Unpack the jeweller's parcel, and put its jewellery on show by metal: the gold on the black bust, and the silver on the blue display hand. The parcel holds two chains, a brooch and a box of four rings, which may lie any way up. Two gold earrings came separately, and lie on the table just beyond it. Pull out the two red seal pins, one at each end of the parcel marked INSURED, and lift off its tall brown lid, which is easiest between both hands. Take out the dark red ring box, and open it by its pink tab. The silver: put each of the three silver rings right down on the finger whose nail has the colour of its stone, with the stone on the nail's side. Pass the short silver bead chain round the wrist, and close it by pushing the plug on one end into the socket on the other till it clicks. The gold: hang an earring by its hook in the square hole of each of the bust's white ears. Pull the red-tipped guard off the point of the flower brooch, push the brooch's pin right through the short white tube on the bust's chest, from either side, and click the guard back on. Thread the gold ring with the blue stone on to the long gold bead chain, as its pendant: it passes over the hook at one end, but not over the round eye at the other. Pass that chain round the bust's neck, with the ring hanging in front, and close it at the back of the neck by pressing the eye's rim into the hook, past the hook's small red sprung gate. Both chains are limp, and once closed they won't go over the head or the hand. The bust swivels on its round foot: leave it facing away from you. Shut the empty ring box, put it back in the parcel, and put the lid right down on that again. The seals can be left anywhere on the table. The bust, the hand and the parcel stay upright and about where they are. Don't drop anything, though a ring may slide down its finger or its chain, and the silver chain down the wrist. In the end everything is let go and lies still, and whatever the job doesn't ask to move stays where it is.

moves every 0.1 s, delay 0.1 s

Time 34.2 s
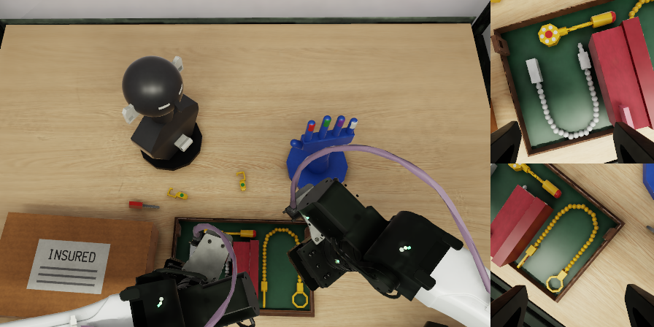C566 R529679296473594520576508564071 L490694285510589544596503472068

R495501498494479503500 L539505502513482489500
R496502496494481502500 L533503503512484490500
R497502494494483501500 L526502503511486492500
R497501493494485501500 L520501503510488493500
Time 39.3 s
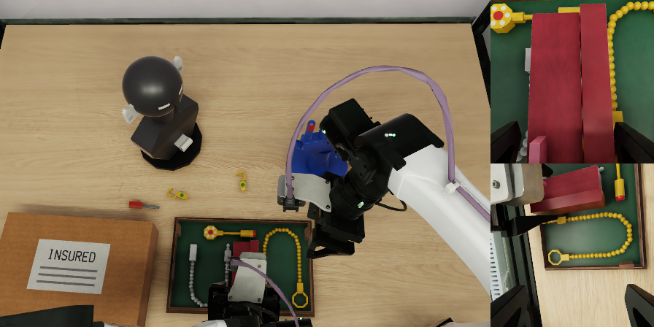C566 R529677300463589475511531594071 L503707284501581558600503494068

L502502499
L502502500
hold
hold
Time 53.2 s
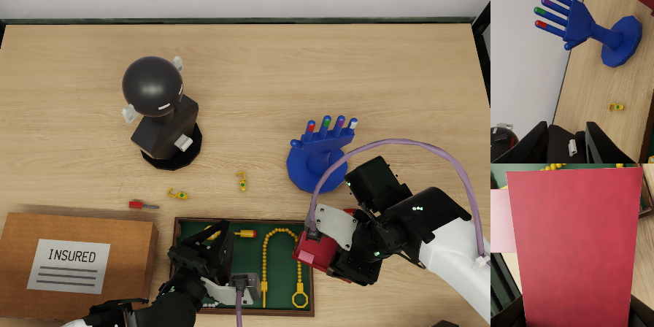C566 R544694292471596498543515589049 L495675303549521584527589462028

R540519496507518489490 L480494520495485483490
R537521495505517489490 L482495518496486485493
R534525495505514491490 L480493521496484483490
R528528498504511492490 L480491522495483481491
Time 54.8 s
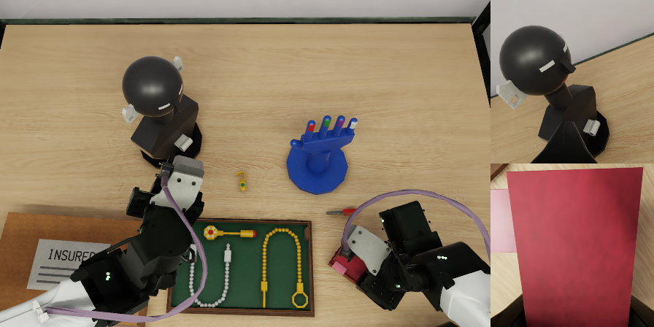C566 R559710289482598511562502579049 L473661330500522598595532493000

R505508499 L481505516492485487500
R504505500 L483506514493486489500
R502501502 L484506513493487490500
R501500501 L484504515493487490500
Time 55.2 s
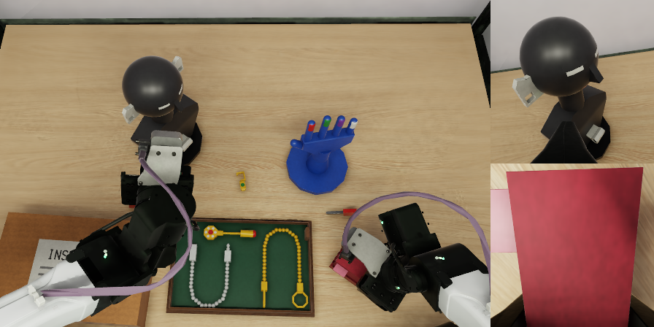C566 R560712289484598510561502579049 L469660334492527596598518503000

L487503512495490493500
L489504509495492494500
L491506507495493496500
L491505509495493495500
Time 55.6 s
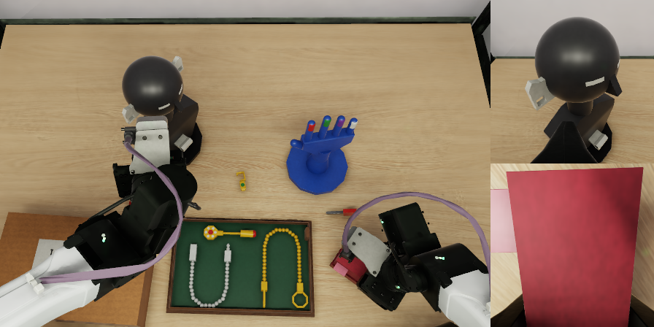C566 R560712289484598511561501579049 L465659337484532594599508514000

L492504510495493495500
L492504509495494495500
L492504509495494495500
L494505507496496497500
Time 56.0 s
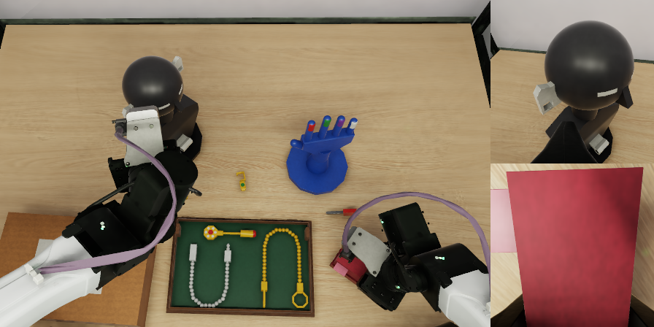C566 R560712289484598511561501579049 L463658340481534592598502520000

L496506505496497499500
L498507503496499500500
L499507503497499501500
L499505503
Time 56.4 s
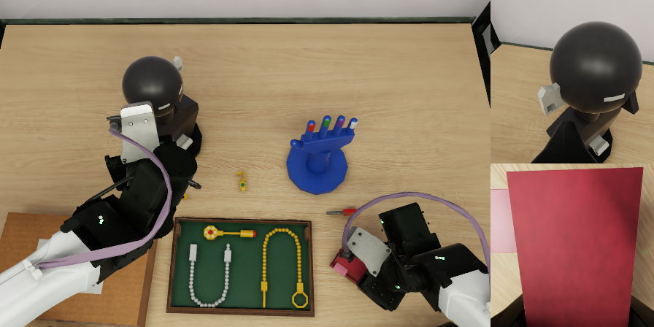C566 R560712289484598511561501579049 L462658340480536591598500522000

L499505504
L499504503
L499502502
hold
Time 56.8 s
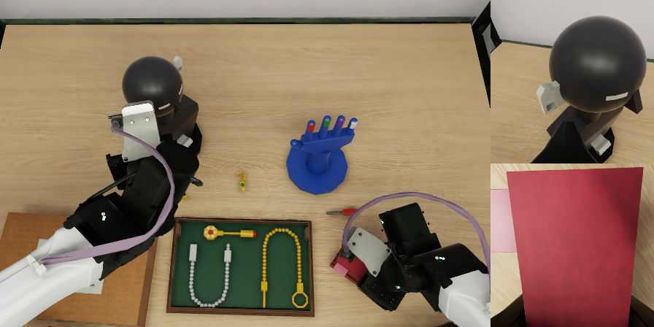C566 R560712289484598511561501579049 L462659341478537590597502523000

hold
hold
R500501500 L496502509
R500503500 L492505518
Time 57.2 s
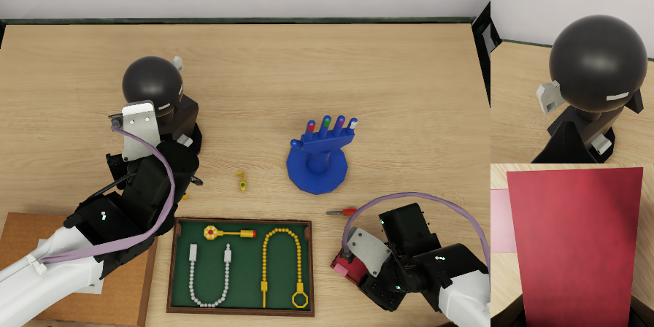C566 R560712289484598511561501579049 L462659341479538590597502523000

R500502500500500500514 L488505523
R499502501500500500514 L489503523
R499501502501500500512 L493499518502506500500
R499501502 L494497514502509500500
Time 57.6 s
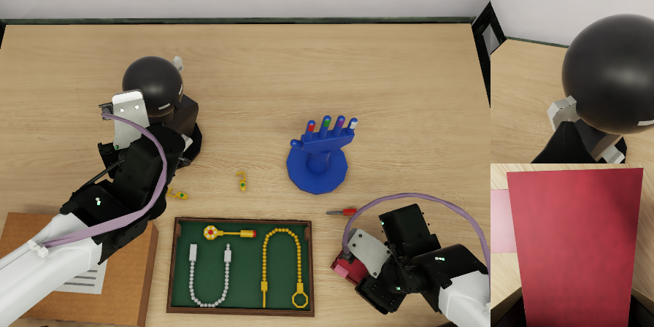C566 R560713288484598510561501579062 L456661348476539589597501525000

R497486503 L495498511502510500500
R495471503 L493500508502510501500
R495463503 L494500505502509501500
R492460503504501495491 L494498507502510501500
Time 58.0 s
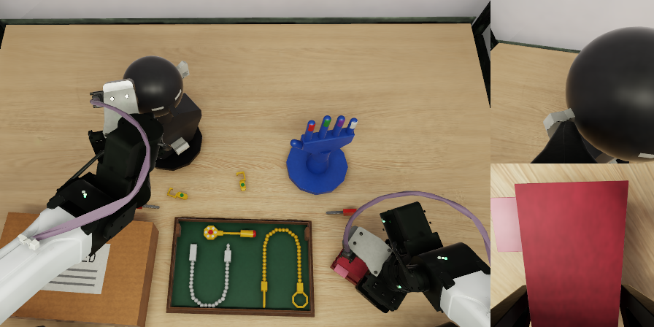C566 R560709290484598512561500579062 L454662351482540590598501520000

R491466496505502489492 L493498509502511501500
R491475492508504483484 L492498512502511501500
R494480495512508479489 L493498513503512501500
R498486500516511477482 L496497514503512501500
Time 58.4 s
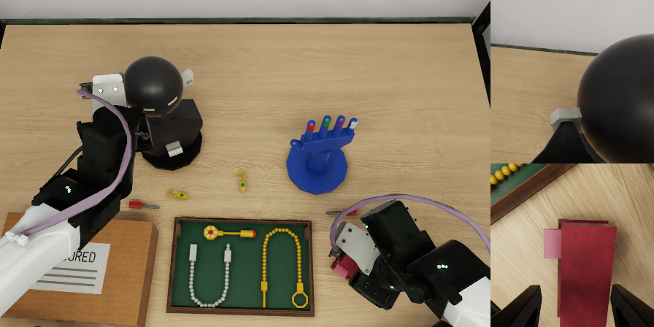C566 R553698289491598520555488583044 L450662355489541591599500512000

R501489504519514476488 L499498514503512501500
R501491508522515476486 L501499515503512501500
R500493510524515476493 L502499516503511501500
R498494511526513477500 L504498512503509501500
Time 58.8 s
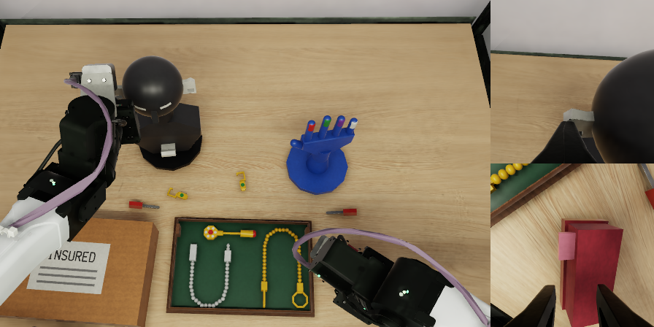C566 R550698286513593533552465578026 L447662359495541591600500505000

R496495512527512478500 L506495508504507501500
R496497512527510480500 L508491505505506501500
R495496511526509483500 L507489504506505500500
R496495511523507486500 L506490504505504500500
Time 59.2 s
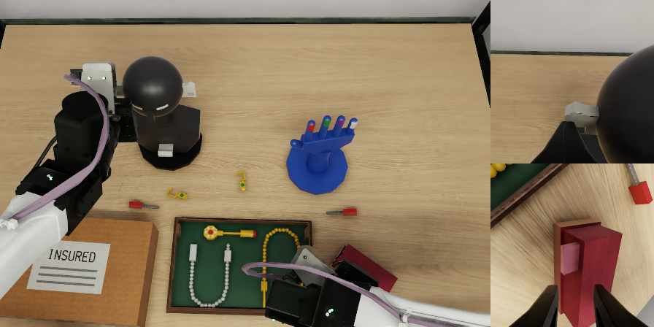C566 R547702287535581547545441567026 L447664360498542591600501501000

R497494510521505489500 L505490503505503500500
R497493509518503491500 L504491503505502500500
R498493508516502491500 L502493502504501500500
R497494507515501490500 L501496501
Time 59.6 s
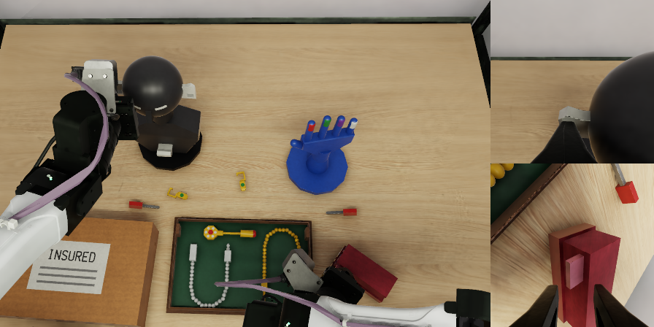C566 R546704287544571555543430557026 L448661361500539592600501499000

R497494507514500490500
R498493506513499491500 L500503498
R500491506511499493500 L499505498
R500488506509498495500 L499506497
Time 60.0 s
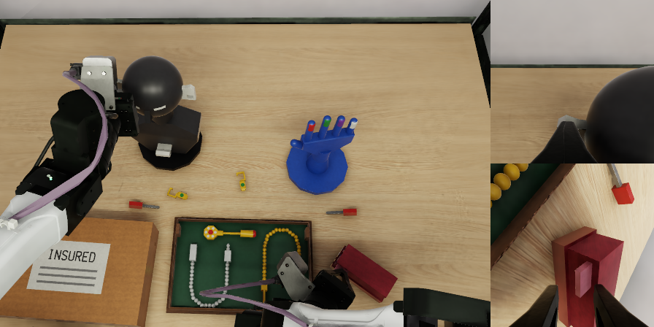C566 R544706288549565558540424551026 L449660362501536593600500499000

R501488506507498495500 L499506497
R501488506506497495500 L499506497
R501488505506497495500 L499506497
R501490505505497495500 L499505498
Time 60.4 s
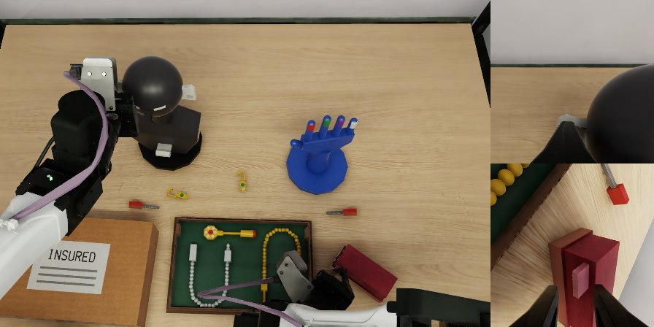C566 R544704288550563560539422549026 L449660361501537593600501499000

R502493503504498496500 L500503498
R502496502502499497500 L500502499
R501498501
hold
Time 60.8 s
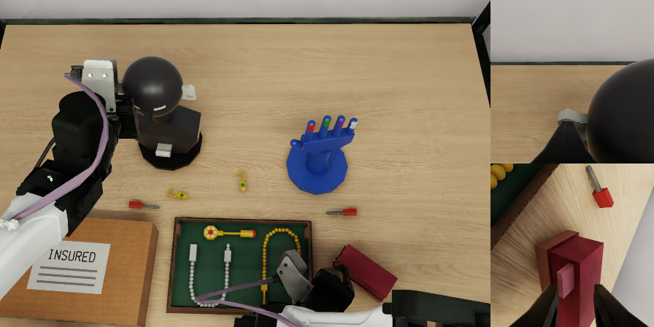C566 R545702289551558563535419546026 L448661361501538593600501499000

hold
hold
hold
hold
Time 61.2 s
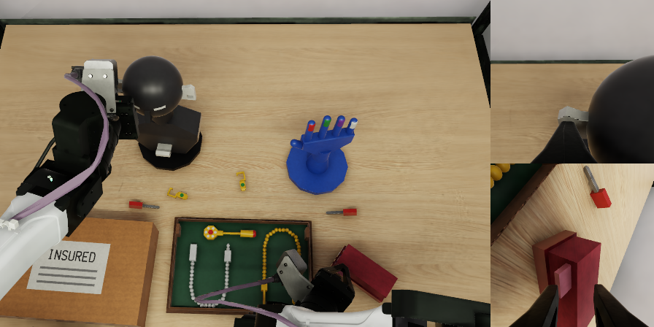C566 R545702289551558564535419546026 L448662361501538592600501499000

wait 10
R503507503 L497493486
R506513506 L493488473
R506513506 L493488472
R510509507 L499496466498500500514
R509503508 L506510464494500501509
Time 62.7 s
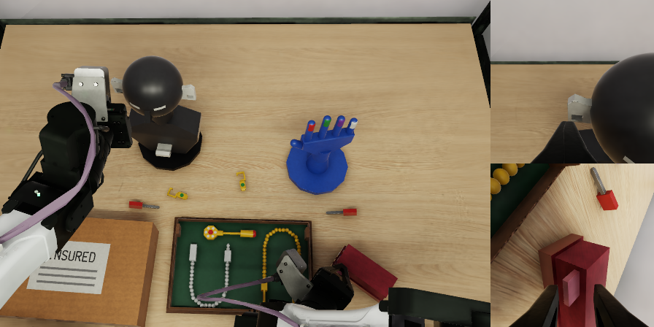C566 R545705290550560563537420547026 L447655354502534594600500498001

R510500509500500499500 L509526459489500502507
R511493511498499501500 L510531458488498502505
R511486512496499504500 L509530460489497501508
R511480513494498506500 L510532461489496501506
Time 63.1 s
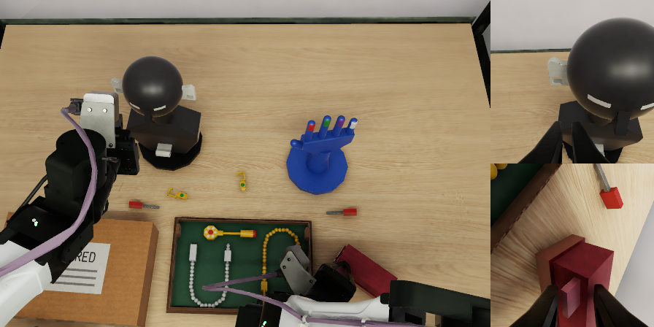C566 R547705292551562560538421549026 L453660342506542591600500494015

R509483510495498505500 L503528472490495501500
R510489508492498504500 L502527472491494502510
R512495507489497504500 L503526470491494502510
R514496508486498507500 L507529464490494502506
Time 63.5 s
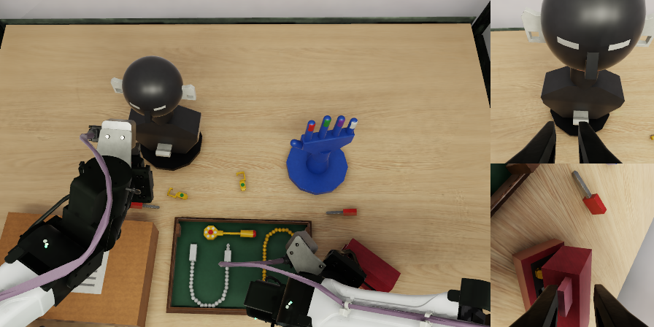C566 R548700296546569557544427553026 L458667333506549587600500493025

R511497506489498506500 L504524471492495502500
R509498506488497507500 L501524472492494502500
R508502506487496507500 L500527471492493503500
R509502508485497509500 L504529465491494503500
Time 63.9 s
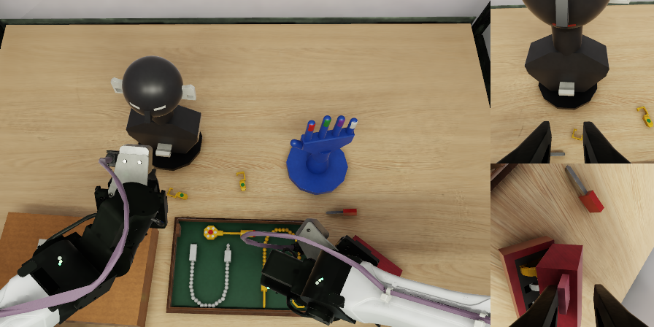C566 R552698298541578548549437560026 L463673324507556583600499492025

R507501507489497508500 L502524472493494503500
R504502506489495509500 L499525473493493504500
R503503507488495510500 L498528472492492505500
R505503510486496512500 L503531466491494505500
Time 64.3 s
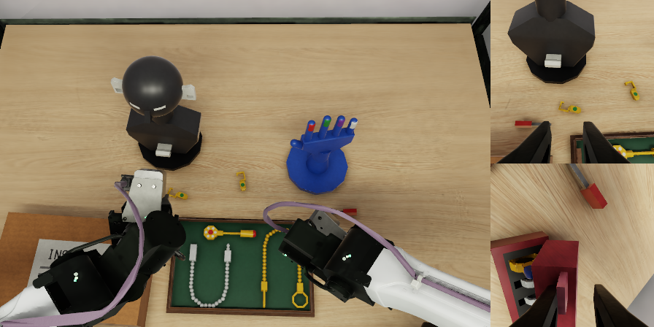C566 R555698300536585538553448567026 L469678314508561579600498492025

R502502509490496511500 L500525473493494505500
R498502509490495512500 L498522475494493504500
R497504508490495512500 L498520476495493504500
R498504510490496513500 L502519475495494504500
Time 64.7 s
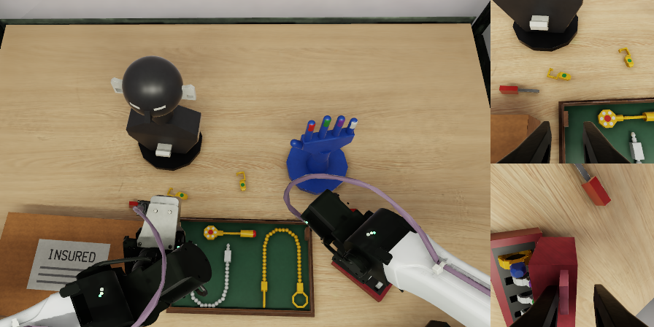C566 R558699303529592527558461572026 L473686304507568573600499491025

R498504510491496512500 L503517477496495504500
R495504507493495509500 L498509487498493503500
R496506509491495511500 L495500497501493502500
R498508510489496513500 L494495503503494501500
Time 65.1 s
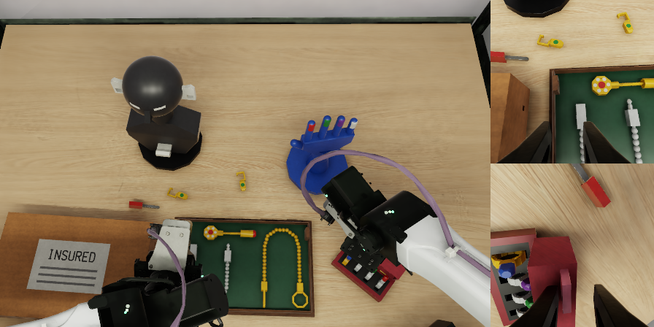C566 R559699305522596519560471575026 L475692297506573568600500492025

R499509511487497515500 L494493504503496502500
R497510509488496514500 L494494504503497503500
R495509506490495513500 L495494504503497503500
R494508505491495513500 L496494504503497503500
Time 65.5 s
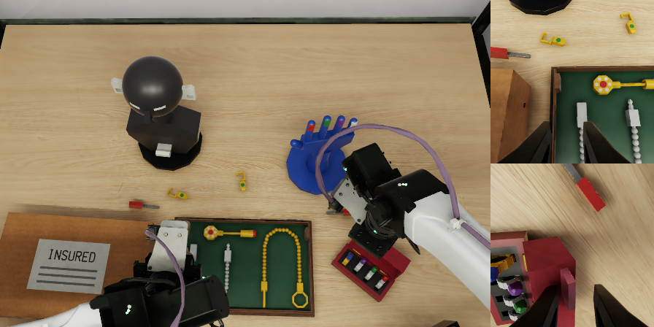C566 R562702308514599507563485576026 L475691297504572569600499494025

R493508504492496513500 L497496503503498502500
R494508504492497513500 L497499502
R493506503494497511500 L498501501
R493503502496497509500 L499502500
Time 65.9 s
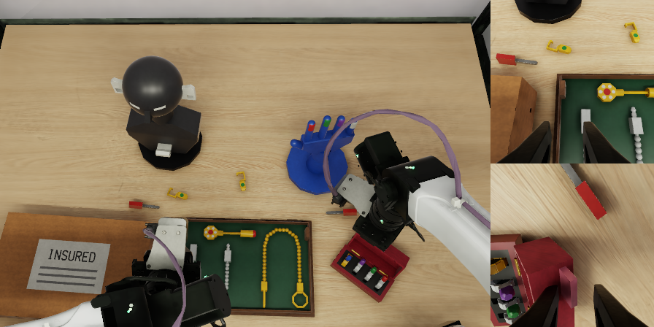C566 R563703310507600501563495577026 L474690298502570571600501496025

R492502500498497507500 L500502499
R492501499499498506500 L500502499
R493501499499498505500 L499502499
R494501499499499505500 L499502500
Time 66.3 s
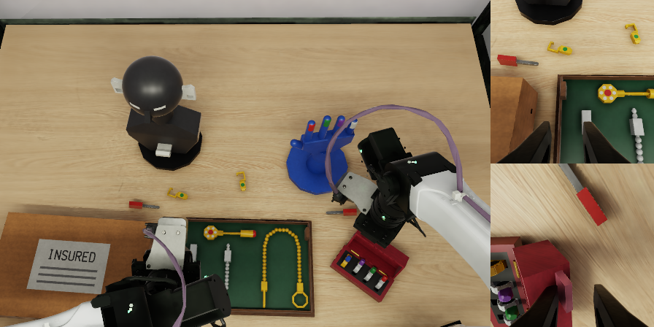C566 R562704310504600499562499578026 L474689299502570571600501496025

R495501500499499504500 L499502499
R497501500499500503500 L499502499
R498501500 L500502499
L499502499
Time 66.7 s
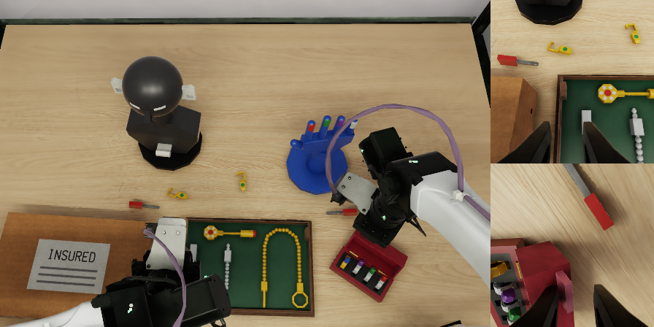C566 R561704310501600498561501579026 L474689299502570571600501496025

L499502500
L499502499
hold
hold
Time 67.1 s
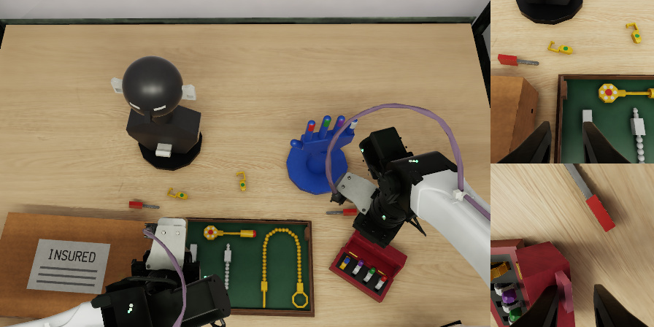C566 R561704310500600498561502579026 L473690298501570571600502496025

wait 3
R499488498
R497476495
R492476487
R490479481501500500500
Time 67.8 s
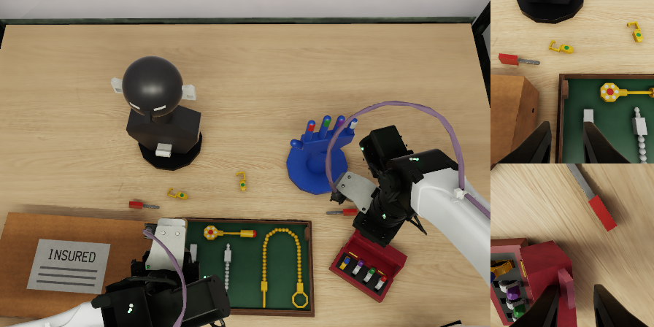C566 R560701310499600496561503579026 L473690298501570571600502496025

R489485476
R494491480
R500497480497502500500
R503501482496501501500
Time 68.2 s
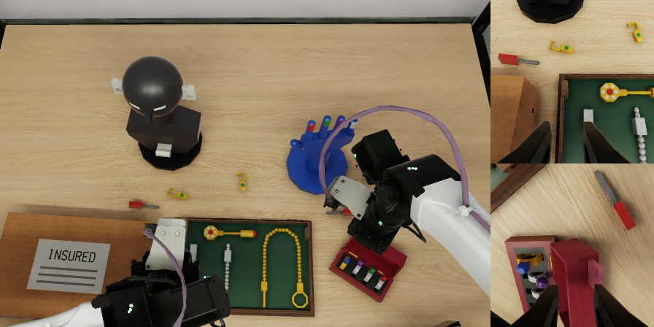C566 R556698305497600498559503580026 L473690298501570571600502496025

R504501482496500502500
R504500483497500503500
R505499484498499503500
R505499485498499503500
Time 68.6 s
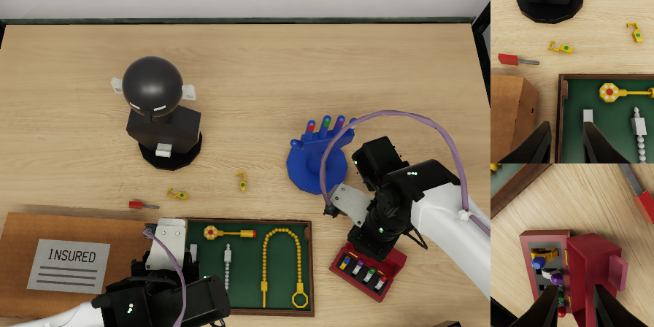C566 R555699301494600493560509580026 L473690298501570571600502496025

R505499485498498503500
R505499488498498502500
R505499490
R505498493
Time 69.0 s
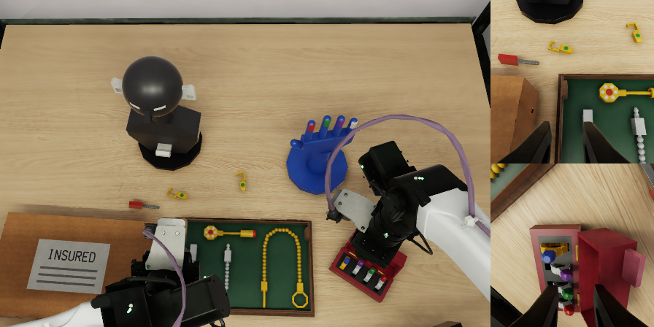C566 R556699299490599491559514580026 L473690298502570571600501496025

R505498494
R505498494
R505498495
R505498495
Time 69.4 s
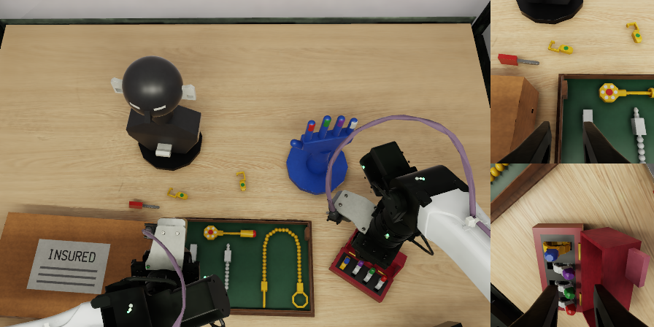C566 R556699298489599490558514580026 L473690298502570571600501496025

R504499497
R504500498
R503501500
R502501500
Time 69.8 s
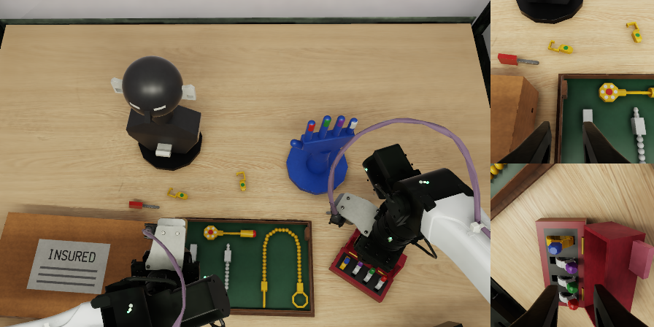C566 R556699297490599490558514580026 L473690298502570571600501496025

hold
hold
hold
hold
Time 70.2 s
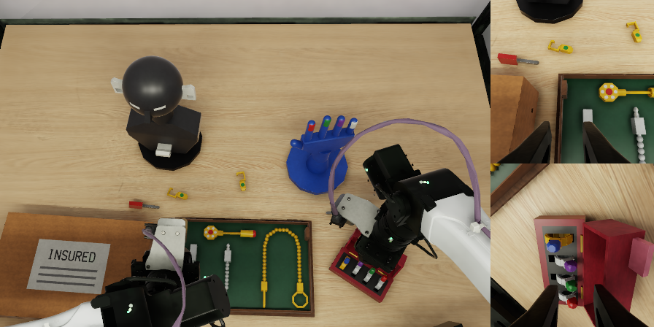C566 R557699297490599490558514580026 L473690298502570571600501496025

hold
R499505500498499500500
R498511498495499499500
R497516497493499499500
R496520496491498498500
R496519498492498499500
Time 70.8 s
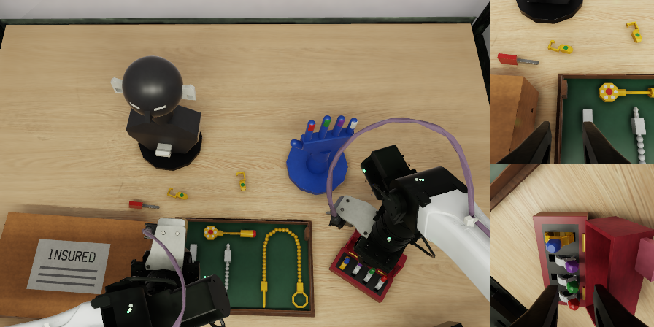C566 R557702296492598484558517579026 L473690298502570571600501496025

R495516500494498499500
R495514500496498500500
R495509500498498501500
R495509500497498501500
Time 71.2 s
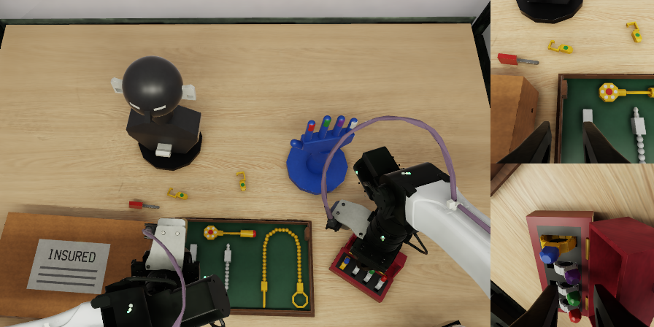C566 R557706295494597478558521579026 L473690298502570571600501496025

R494509500497498500500
R494512499496498500500
R493511500496498500500
R494508502
